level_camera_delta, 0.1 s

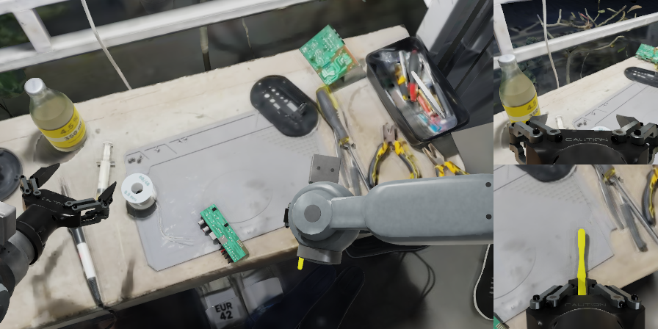R 114 952 276, 5 97 26, 98 0 -18, 12. L -260 801 312, 26 58 77, 95 -1 -32, 101. Camera 965, 0 93 38, 100 0 0

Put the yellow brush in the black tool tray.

R501490498500500500488
